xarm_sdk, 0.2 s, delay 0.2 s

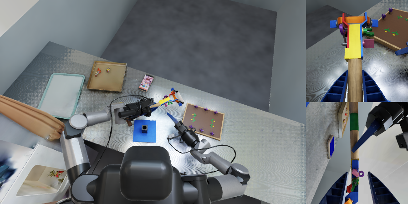R 438 -156 150, 75 66 0, -18 20 96, 36. L 505 -68 138, 40 -77 -50, -91 -42 -7, 24. Camera 30 -36 1193, 43 -1 -90, 1 -100 2
right.set_servo_cartesian([438.4, -156.2, 150.4, 90.0, 15.7, 131.3])
right.set_gripper_position(295)
left.set_servo_cartesian([505.0, -67.7, 137.7, -171.9, -59.9, -72.2])
left.set_gripper_position(198)

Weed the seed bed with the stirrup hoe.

right.set_servo_cartesian([426.7, -169.4, 146.7, 90.6, 15.4, 131.1])
left.set_servo_cartesian([504.9, -67.7, 137.7, -171.9, -59.9, -72.3])
left.set_gripper_position(0)
